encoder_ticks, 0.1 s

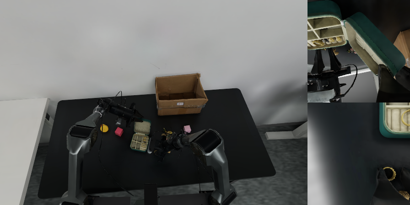R joints 34 119 -49 73 14 -113, 272 -49 14, 12 38 -92, 97 -24 3, 29. L joints -10 137 -98 -60 64 -51, 430 35 110, -6 -78 -62, 96 -21 18, 18. Camera -80 -5 1050, 55 -4 -83, -5 -100 1
2433,3400,1495,2876,2212,763,29,1938,3605,939,1366,2774,1464,18

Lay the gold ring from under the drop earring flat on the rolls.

2435,3400,1499,2893,2212,748,22,1938,3605,939,1366,2774,1464,16
